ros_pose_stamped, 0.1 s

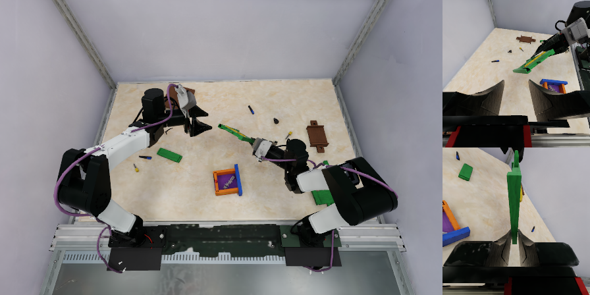R 328 -115 120, 62 78 -11, 69 -46 56, 14. L 371 51 202, 26 -95 -18, -96 -26 0, 58. Camera -108 -19 862, 48 3 -88, 0 -100 -3
right_pose: {position: {x: 0.3283, y: -0.1154, z: 0.1201}, orientation: {x: -0.545, y: -0.507, z: -0.660, w: 0.101}}
right_gripper: {position: 0.0138}
left_pose: {position: {x: 0.3707, y: 0.0506, z: 0.2024}, orientation: {x: 0.610, y: -0.466, z: 0.510, w: 0.388}}
left_gripper: {position: 0.0575}

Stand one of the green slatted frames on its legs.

right_pose: {position: {x: 0.3366, y: -0.1148, z: 0.1438}, orientation: {x: -0.586, y: -0.409, z: -0.694, w: 0.088}}
right_gripper: {position: 0.0000}
left_gripper: {position: 0.0578}
